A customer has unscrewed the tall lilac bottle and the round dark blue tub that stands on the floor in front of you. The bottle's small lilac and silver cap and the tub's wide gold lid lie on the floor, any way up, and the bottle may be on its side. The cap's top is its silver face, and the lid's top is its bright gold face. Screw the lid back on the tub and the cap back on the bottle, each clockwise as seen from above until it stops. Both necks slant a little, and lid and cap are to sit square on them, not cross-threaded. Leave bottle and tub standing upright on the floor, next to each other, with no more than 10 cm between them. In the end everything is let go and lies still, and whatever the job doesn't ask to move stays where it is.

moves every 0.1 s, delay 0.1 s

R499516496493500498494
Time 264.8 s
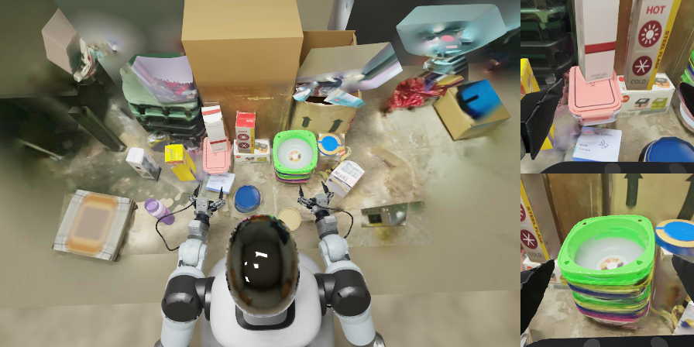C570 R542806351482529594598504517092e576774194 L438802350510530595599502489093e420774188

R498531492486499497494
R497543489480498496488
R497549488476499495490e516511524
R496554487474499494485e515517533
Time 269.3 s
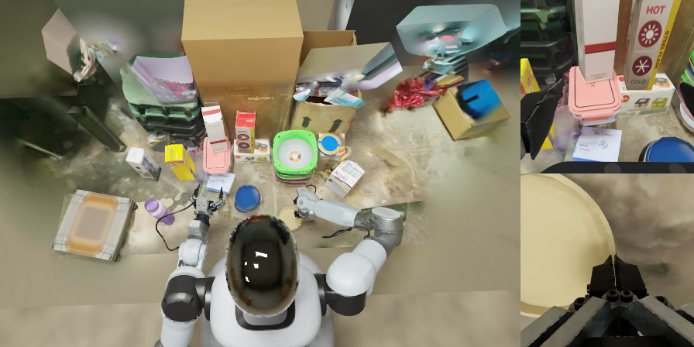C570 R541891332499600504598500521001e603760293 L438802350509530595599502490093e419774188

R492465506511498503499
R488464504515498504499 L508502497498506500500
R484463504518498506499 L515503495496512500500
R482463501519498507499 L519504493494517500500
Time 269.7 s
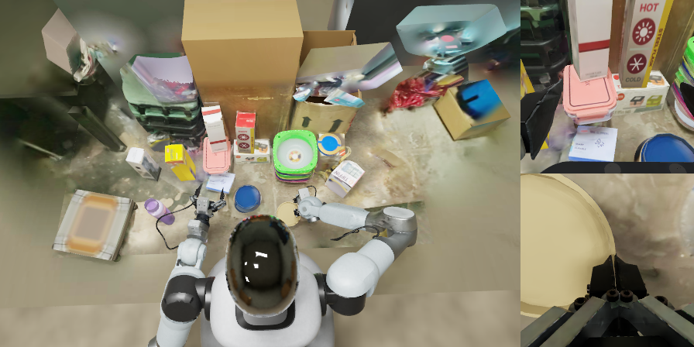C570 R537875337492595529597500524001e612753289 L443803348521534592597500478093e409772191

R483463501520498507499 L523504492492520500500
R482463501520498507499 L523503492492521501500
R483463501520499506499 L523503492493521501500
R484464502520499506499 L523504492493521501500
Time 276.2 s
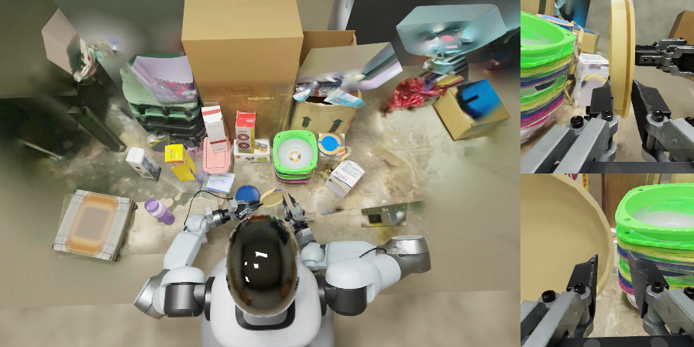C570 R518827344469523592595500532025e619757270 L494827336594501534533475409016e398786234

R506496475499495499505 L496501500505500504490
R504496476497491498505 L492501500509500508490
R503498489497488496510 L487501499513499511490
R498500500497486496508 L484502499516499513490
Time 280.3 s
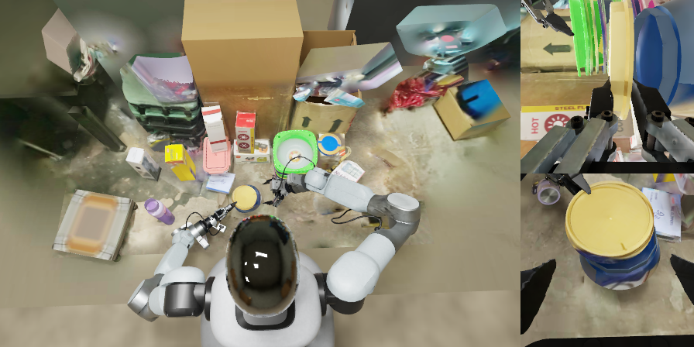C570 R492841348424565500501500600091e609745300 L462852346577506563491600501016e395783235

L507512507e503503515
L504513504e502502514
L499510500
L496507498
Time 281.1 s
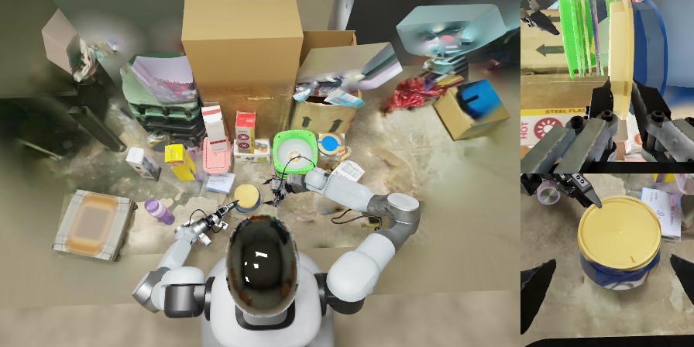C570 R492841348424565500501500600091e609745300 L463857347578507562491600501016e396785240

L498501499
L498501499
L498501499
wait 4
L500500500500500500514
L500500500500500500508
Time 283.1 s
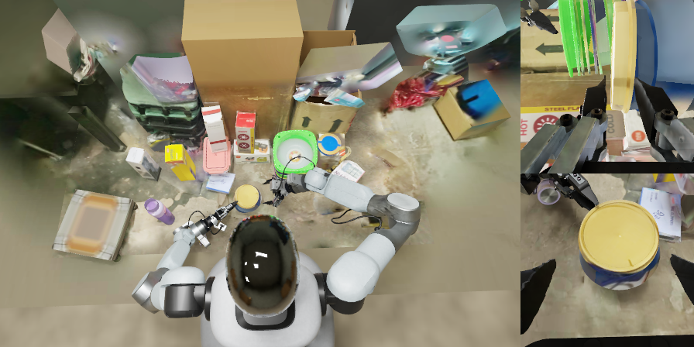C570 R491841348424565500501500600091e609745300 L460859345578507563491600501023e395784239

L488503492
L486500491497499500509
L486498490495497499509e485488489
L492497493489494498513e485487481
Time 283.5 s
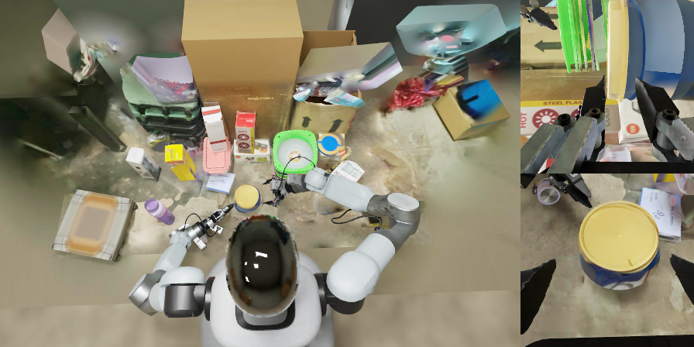C570 R491841348424565500501500600091e609745300 L454859342575510565492599494031e392782234

L499499495484492496509
L504495497479488493513
L502495498476486493510
L504492497476487493514e489484474
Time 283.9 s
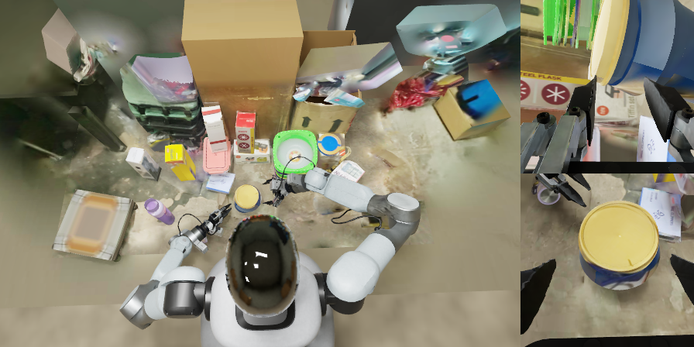C570 R491841348424565500501500600091e608745300 L453861341565525572502594465043e389778226

L504492499476486493510e490485481
R501509501501499496500 L506494500476486493515
R501519503502499492500 L509495499476486492510
R501524504502500490500 L507495502475486492515
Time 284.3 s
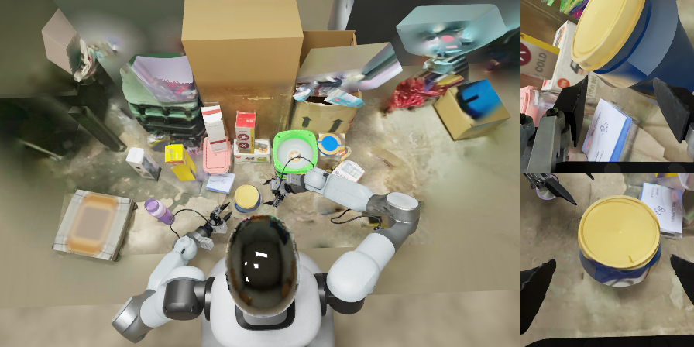C570 R492845348428569501500499600091e607745302 L452862340552546572522574436059e388774218

R502525504503500490500 L508495503475486492510
R502526504503500490500 L509494504476486493514
R502526504503500489500 L510495503476486493510
R500526505502499490500 L510494506476486492514
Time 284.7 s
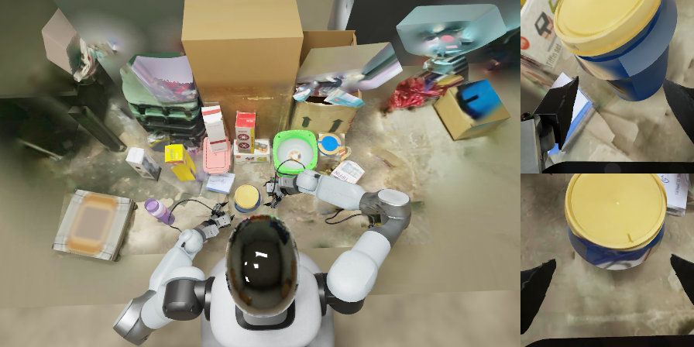C570 R493855350439579504500495600091e601747305 L454863339543567560544542421074e390776218

R498525505502499491500 L509496506476485492510
R497524505502500493500e484514505 L508497508479487494513
R495522503502500495500e485515502 L510498508482489494509
R492520502 L513502512489493496506
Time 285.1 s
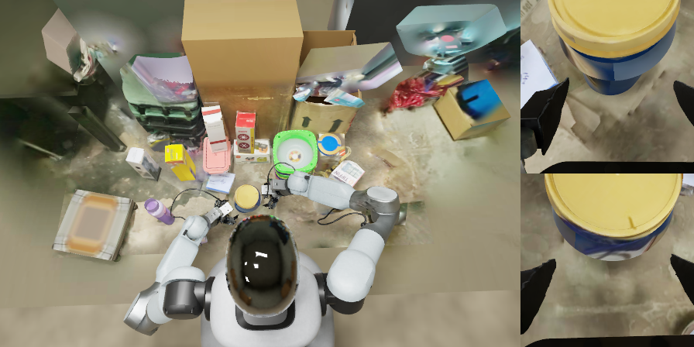C570 R491865351448585505498493600091e595751308 L457863340540581544563511423088e395782224

R490518503 L515508515494496498500
R495511503 L511507508497499499500
R500505501 L504502503
R502501501
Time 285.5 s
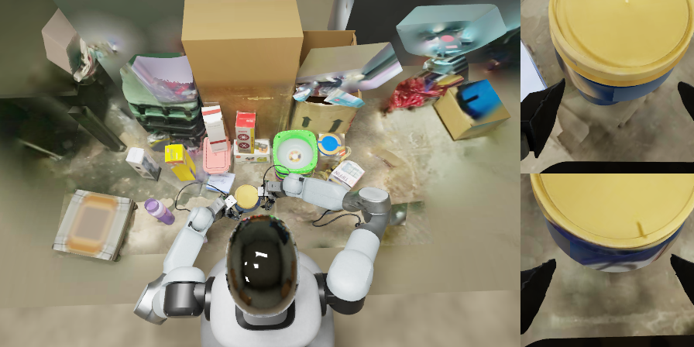C570 R488869351448585506498492600091e591754309 L461865344540582541565506425090e399786230

hold
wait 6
R497493502498497502500 L501498501498501503500
R495487503496494505500 L502495501496501506500
R493484506495493505500 L505491504496502506500
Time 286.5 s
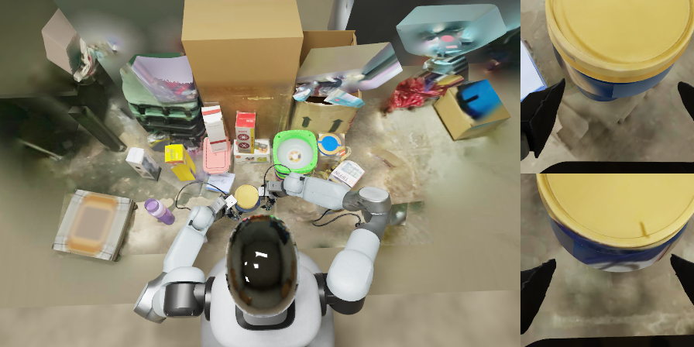C570 R488867351445583501494495600091e591754310 L461865344537585538565506424090e403788231

R493484506495493505500 L506491504496502505500
R489489505498496504500 L511493506497499501500e566526495
R489495504 L511496507e536512503
R487498498 L508499507
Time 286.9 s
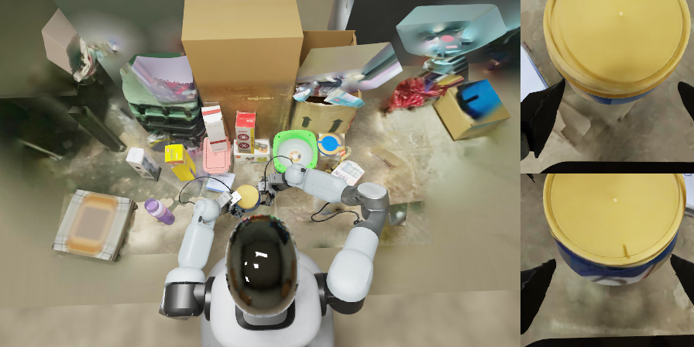C570 R485863352441581494488499599091e589752312 L463863346533588534563506422090e418794232

R488498497 L509500506
R489497496500499499500 L508499502501500498500
R490495494501499498500 L507498499502501496500e513502493
R489493492502498498500 L506498497502501495500e514502490
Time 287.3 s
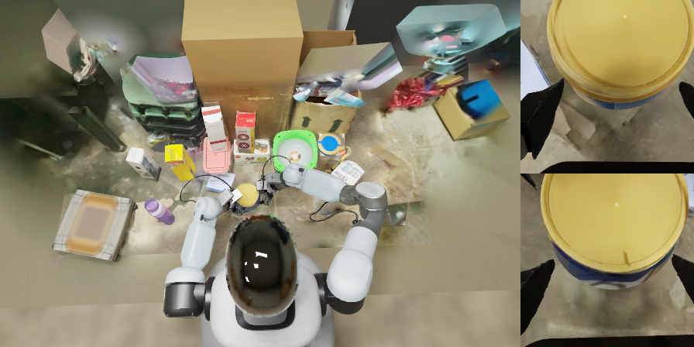C570 R484863353445583497490497599092e588752313 L463863347534587535563507422092e422795232

R489492492502498498500 L506497498502500495500
R491495493502499499500 L506499500502500496500
R491497495502499500500 L507501501502500496500
R494500496501499499500 L505504501502500496500
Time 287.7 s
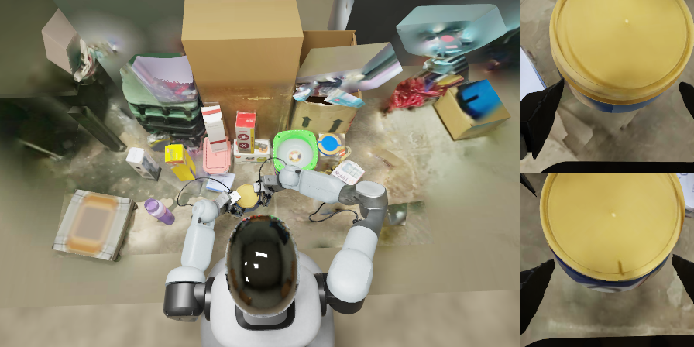C570 R482862352446584499489494599092e587751314 L465863348538584538563507422092e424795229

R498503498501499498500 L503506499501500497500
R498503498501499498500 L503508497501500498500
R499505498502500498500 L504507498501500497500
R506504498 L499506493
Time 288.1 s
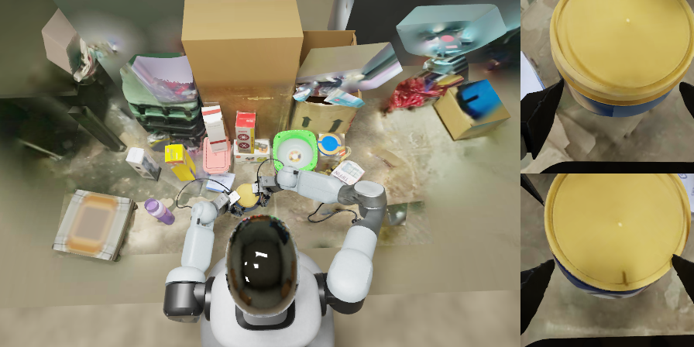C570 R482862353448585501488492599092e587751314 L464864348540582541563508422092e424795228

R512502498 L493506488e490496491
R516507499499502499500 L492504488499499499500e489495490
R516511500499505499500 L490502493500498501500
R512515497499507500500e508513486 L496500495500497500500
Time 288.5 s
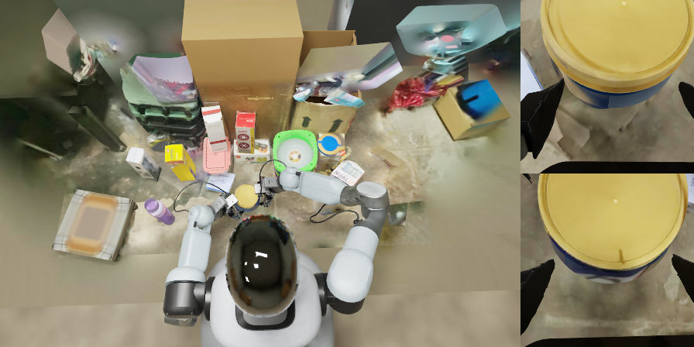C570 R487866353449586503492492599092e590753311 L462866344541582540563506423091e422794225

R509517497500509500500e507516484 L497500497500497500500
R504510497500506501500
R500502497
R498498501
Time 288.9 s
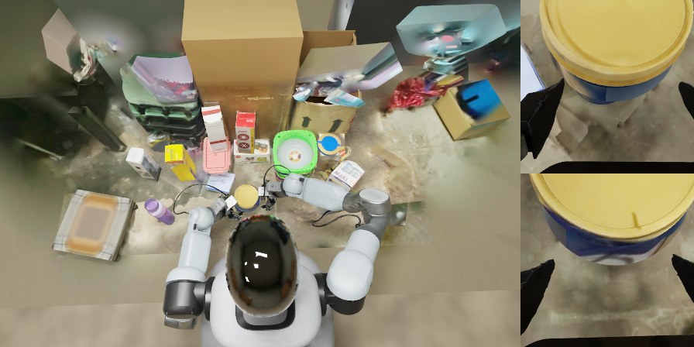C570 R489870352449586506499492600092e591756308 L462866343540582540565506424091e423794224

R498498500
R498498500
R498498500
R498498500
R498499501
hold
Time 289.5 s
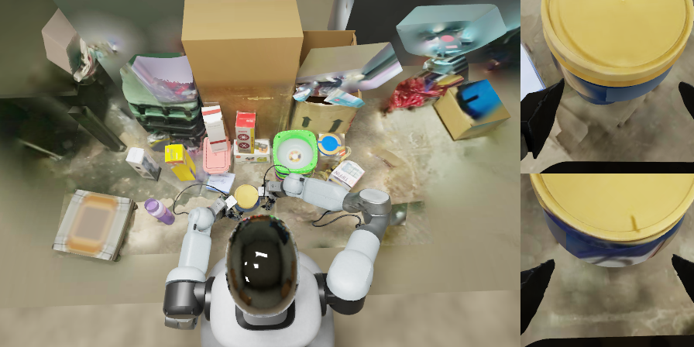C570 R489869351448585506499492600092e591756308 L462866343540582541565506424091e422794224

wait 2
R497495501499497502500 L499498501498502502500
R495490502497495504500 L499495503497505504500
R494487505497494505500 L499491507497508506500
R494487505496493505500 L499491507496509507500
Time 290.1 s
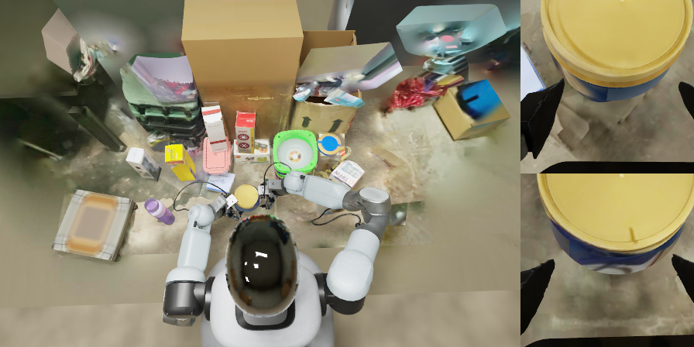C570 R486865351443582498491497600092e590755310 L461864344538586534559506420091e420794229

R492490504497495504500 L502493507498507505500
R491493505499498502500 L505496507499504503500e504503514
R491497500 L507501503e511504508
R491499499 L509500505
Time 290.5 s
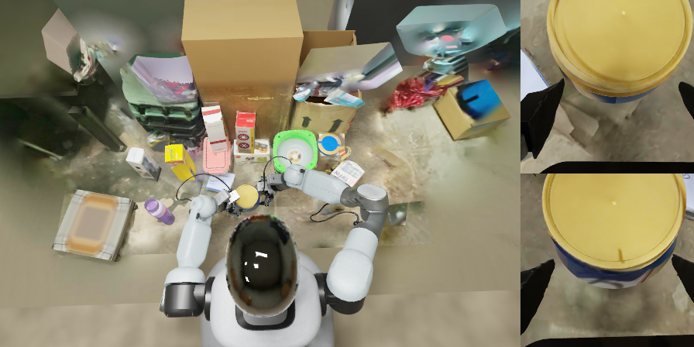C570 R484863353441581495488498599092e588754311 L462863347535588531555507417091e418794235

R491499498 L508500504
R489498497 L509500503
R492498496 L508500501
R492498495 L507500500e508502501
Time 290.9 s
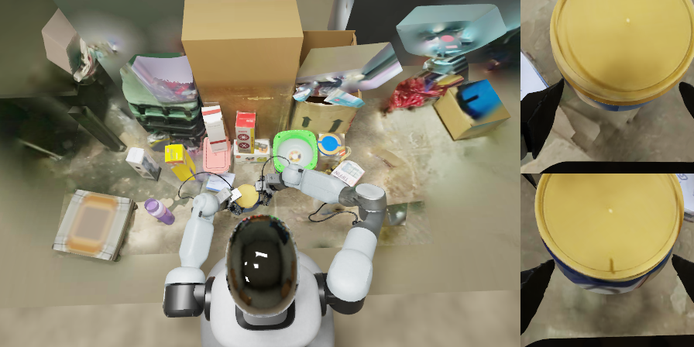C570 R483863353442581496490498599092e587754312 L463863348535589531556507417092e420795236

R492496494501498500500 L505499500501501498500e509502497
R491494494502498498500 L505498499502501496500
R490493493502499498500 L504497498502501495500
R490492493502499498500 L504497498502501495500
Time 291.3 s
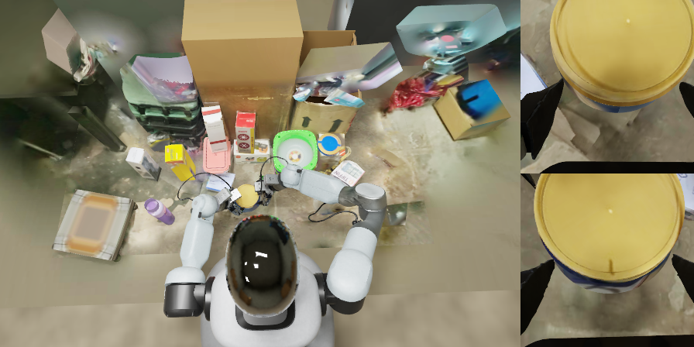C570 R483863353445583498490496599093e587753312 L463863348537587532556507417092e422795234

R491494493 L504497499502501497500
R492495494 L505498499
R493496494 L506498500
R493497495 L506498500
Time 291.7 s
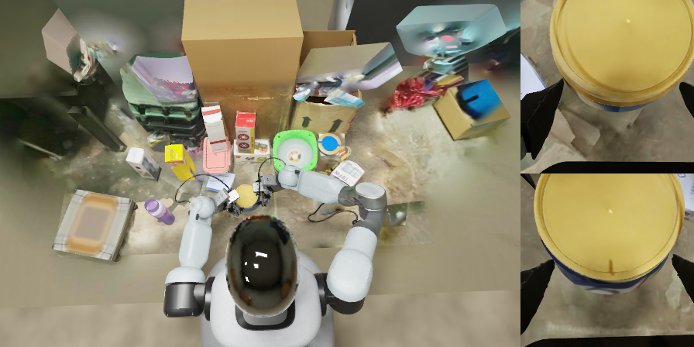C570 R482862353446584499490495599093e587753313 L463862348539586534556507417092e422795233

R493497495 L506498500
R493497495 L506498500
R493497495 L506498500
R493497495 L506498500
R493497495 L506498500
R493497495 L506498500
R492497494 L505499499
R492497494500498500500 L505499499500501498500
R492498494501498499500 L505500499501501496500
R491498494501499498500 L505502499502501496500
R491499493501499498500 L504503499502501496500
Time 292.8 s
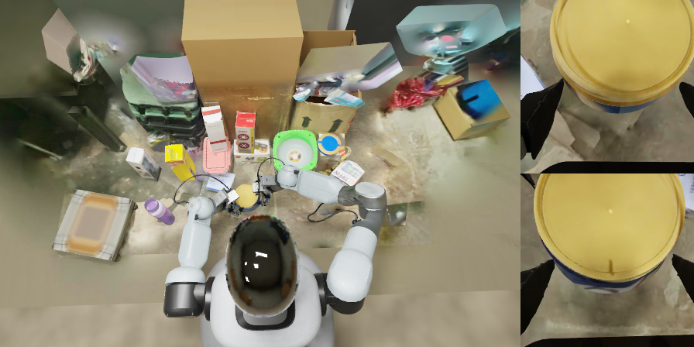C570 R482862353449586500490494599093e587752313 L463863348541584535556507417092e422795232

R491498494502498498500 L505503499502501496500
R492499494 L505504499501501497500
R492501494 L505504500e493498501
R492502495 L506504500e491498502
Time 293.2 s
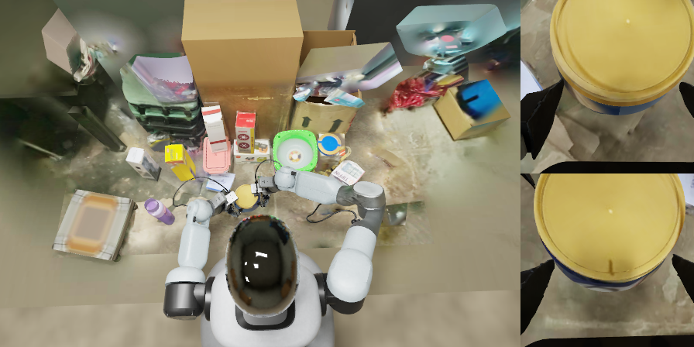C570 R482863353452587502489492599093e586753314 L463865348544582537556506418092e422795231

R493504495 L506505500
R493502495 L506502500
R493500495 L506500500
R493499495 L506499500
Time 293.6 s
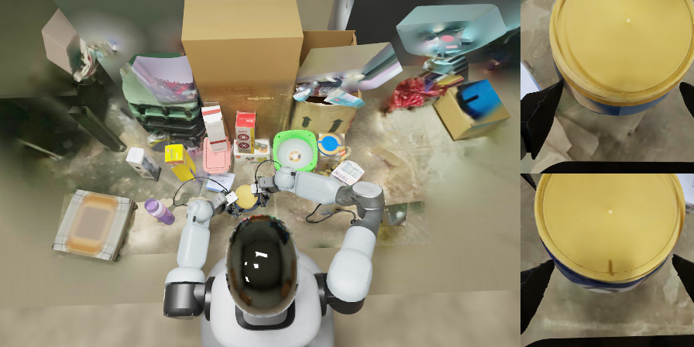C570 R482864353451587502489492599093e586753313 L463866348544582536556506417092e421795231

R493499495 L506498500
R493499495 L506498500
R493499495 L506498500
R493499495 L506498500
R493499495 L506498500
R500498496499500502500 L503498497500500499500
R507497497 L499497495500499500500
R512504497499503503500 L498498494500498500500
R514512498500506502500 L498500495500497500500
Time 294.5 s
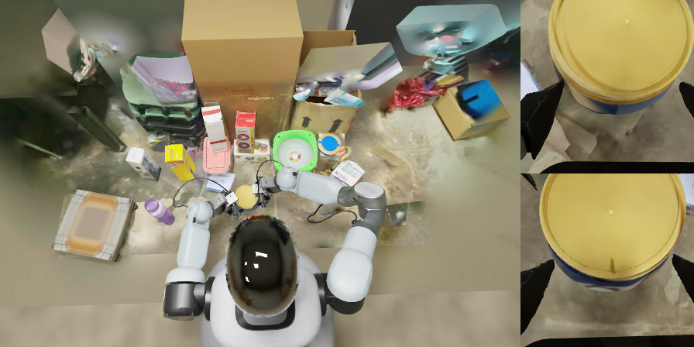C570 R485865353449586503492492599093e588754312 L462866346543582537558506419091e421795229

R508517497500506501500 L501501498500497500500
R498516496499505500500 L502502501e498499499
R492509498 L504501503e497500503
R490504499 L506500504
